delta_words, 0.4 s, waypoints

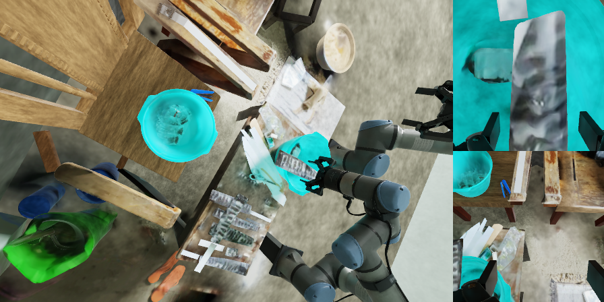R 652 284 46, -43 87 24, 47 -2 88, 88. L 601 568 -193, 0 100 0, -45 0 -89, 78. Camera 722, 40 91 -14, 92 -40 0

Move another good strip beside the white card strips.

L left 10 up 39 near 7 ccw 3 close 1
